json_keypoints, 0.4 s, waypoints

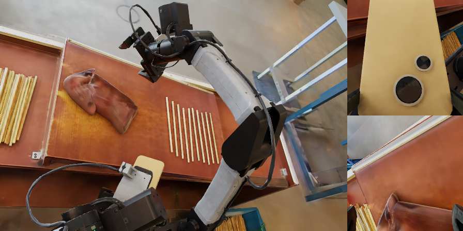R 482 -105 187, 47 24 -85, -53 -69 -49, 92. L 90 -37 140, 29 -60 -74, -56 -74 38, 76. Camera 7 200 728, 40 -53 -75, -26 -85 47
{"right": {"points": [425.6, -133.3, 289.4, 512.0, -66.3, 214.7, 452.5, -144.0, 160.1]}, "left": {"points": [55.0, 35.4, 229.1, 63.1, -72.1, 157.9, 116.5, -1.7, 121.7]}}

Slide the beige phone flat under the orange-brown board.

{"right": {"points": [440.0, -97.5, 266.8, 499.4, -54.0, 156.6, 432.8, -143.8, 142.8]}, "left": {"points": [-16.3, 37.1, 196.8, 31.1, -47.0, 114.4, 76.8, 22.3, 111.9]}}
